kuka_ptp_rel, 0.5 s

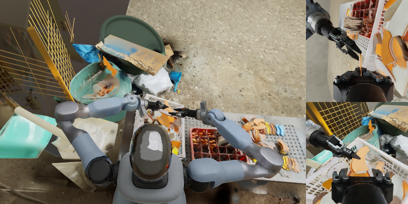R joints 0 13 -47 107 91 -24 -29, 464 -136 355, 34 83 -44, 69 -54 -49, 71. L joints 145 48 -100 -104 5 -10 14, 488 -104 366, 24 -81 -53, -16 50 -85, 4. Camera -152 0 1447, 53 0 -85, 3 -100 2

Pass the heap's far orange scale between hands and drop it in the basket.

R: PTP_REL {A1 1.39, A2 -4.85, A3 0.88, A4 0.94, A5 0.27, A6 -1.73, A7 -3.99}
R: GRIP(71.9)
L: PTP_REL {A1 -1.09, A2 3.36, A3 0.60, A4 2.89, A5 -1.65, A6 0.01, A7 5.13}
L: GRIP(0.0)
